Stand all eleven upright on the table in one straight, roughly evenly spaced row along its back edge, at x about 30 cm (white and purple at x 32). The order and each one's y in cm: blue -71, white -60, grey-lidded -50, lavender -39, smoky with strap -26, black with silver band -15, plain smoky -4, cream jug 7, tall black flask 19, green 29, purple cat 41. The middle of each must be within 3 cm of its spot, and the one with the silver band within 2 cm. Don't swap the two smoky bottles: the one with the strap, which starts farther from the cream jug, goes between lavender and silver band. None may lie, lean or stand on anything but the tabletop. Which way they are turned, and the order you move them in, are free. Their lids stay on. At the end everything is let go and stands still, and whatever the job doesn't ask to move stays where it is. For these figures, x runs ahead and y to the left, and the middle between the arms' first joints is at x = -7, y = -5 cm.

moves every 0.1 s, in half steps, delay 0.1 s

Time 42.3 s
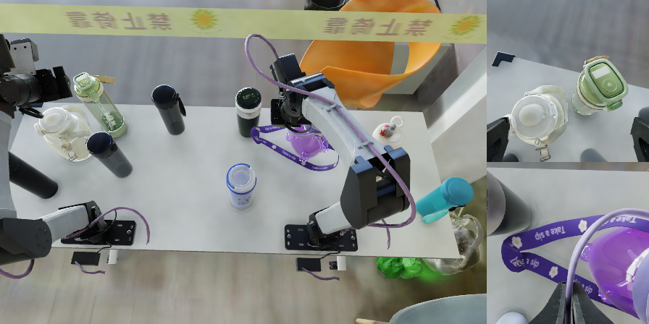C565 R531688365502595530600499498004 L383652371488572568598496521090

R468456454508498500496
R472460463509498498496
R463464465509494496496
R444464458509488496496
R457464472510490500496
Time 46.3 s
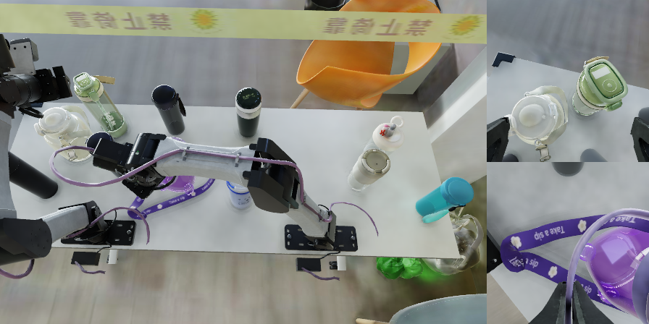C565 R440695324478596519560498580004 L383652371488572568598496521090

R480492497506490510496
R482496498506490510496
R488500497505492507496
R488492497505492507496
R488494497503492507496
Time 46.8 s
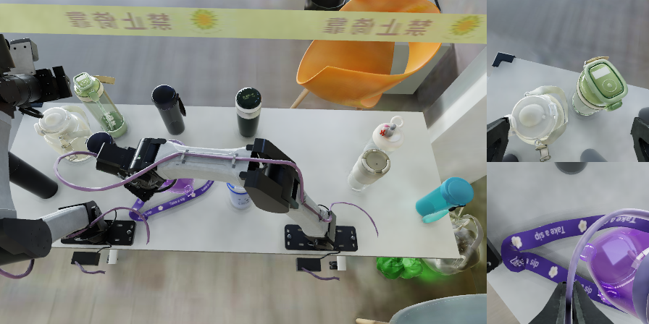C565 R439699324477595520559498581004 L383652371488572568598496521090

R490498498503494507496
R490496498503494507496
R491494496501494506496
R491492496499494506496
R493490496499494506496
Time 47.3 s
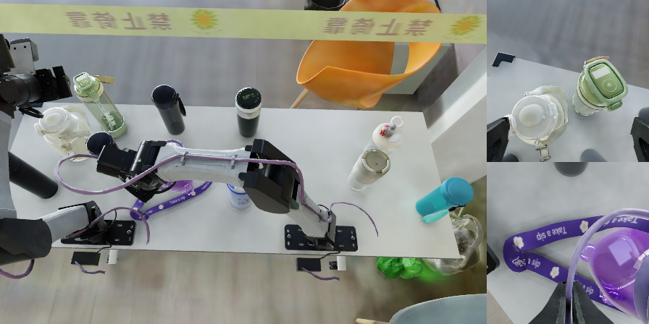C565 R439700325476595522558496581004 L383652371488572568598496521090

R493490496499494506496
R493490494499494506496
R493490496499496506496
R493490496499496506496
R493490496499496504496
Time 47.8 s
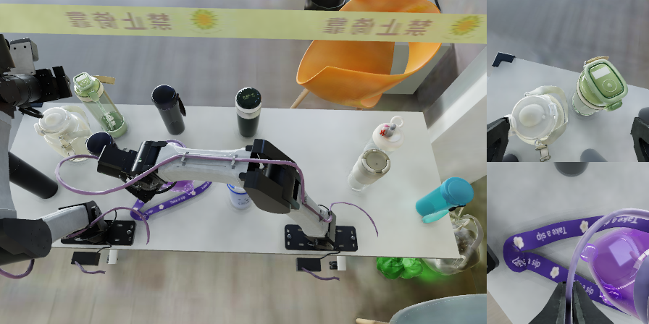C565 R439700325476594522557496582004 L383652371488572568598496521090

R493490496
R493490496
R492490498
R492490498
R492490498
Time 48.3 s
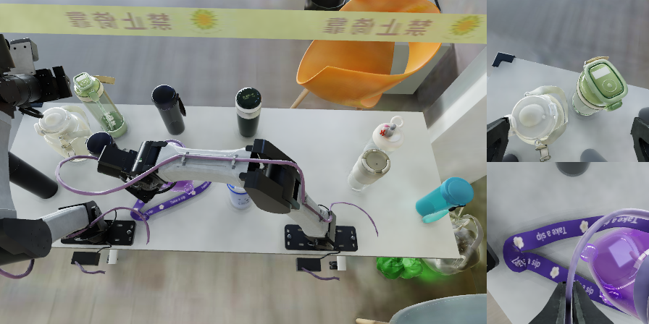C565 R439700324475595522556496583004 L383652371488572568598496521090

R492490498
R492490498
R492490498
R494492499
R498494502
hold
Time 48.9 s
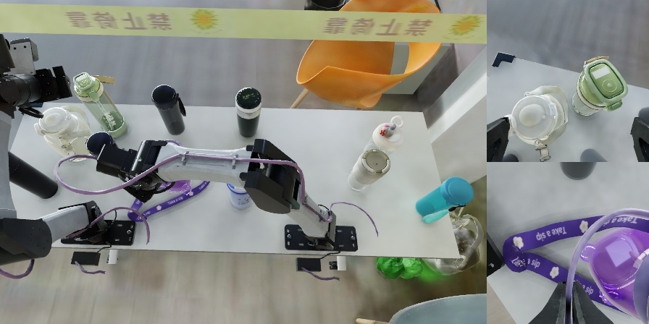C565 R437699324473594520556498583004 L383652371488572568598496521090

R503498503
R503498503
R503500503
R503500503
R503500503
R503500503
R503500503502502500536
R502500500500502500536
R504500501500502500524
R508504500
